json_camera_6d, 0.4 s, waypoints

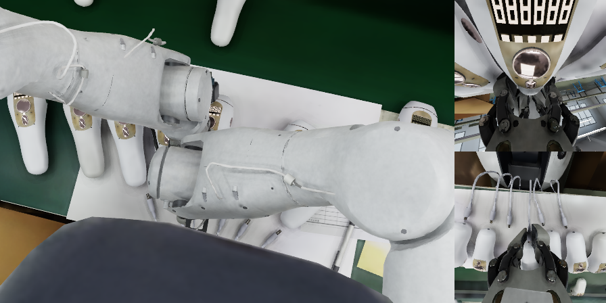R -57 110 911, -3 32 95, -99 -15 2, 9. L -42 23 934, 15 43 89, 97 9 -21, 54. Camera 974, 0 -16 -99
{"right": {"position": [-0.057, 0.110, 0.911], "rotation": [-0.154, 0.935, -0.321, -0.988, -0.154, 0.024], "gripper": 0.009}, "left": {"position": [-0.042, 0.023, 0.934], "rotation": [0.172, -0.897, 0.407, 0.974, 0.093, -0.208], "gripper": 0.054}}

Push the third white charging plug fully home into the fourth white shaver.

{"right": {"position": [-0.055, 0.102, 0.912], "rotation": [-0.152, 0.944, -0.293, -0.988, -0.152, 0.025], "gripper": 0.000}, "left": {"position": [-0.041, 0.022, 0.934], "rotation": [0.173, -0.896, 0.409, 0.974, 0.094, -0.208], "gripper": 0.040}}
